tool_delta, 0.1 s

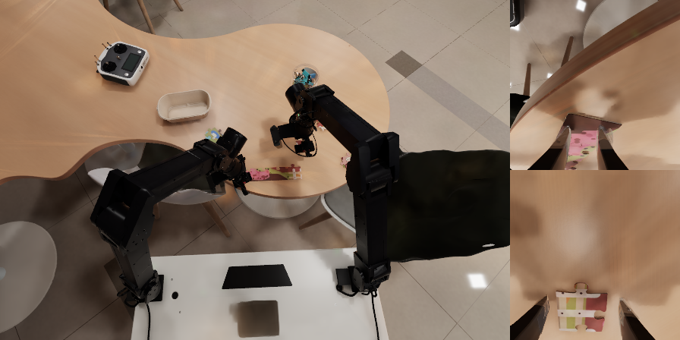R 143 781 430, 0 100 0, -13 0 99, 58. L -40 789 314, 32 94 12, -37 1 93, 23. Camera 805, -1 92 39, 100 1 0

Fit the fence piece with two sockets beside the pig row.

R498500502500500500501 L500500500500500500499
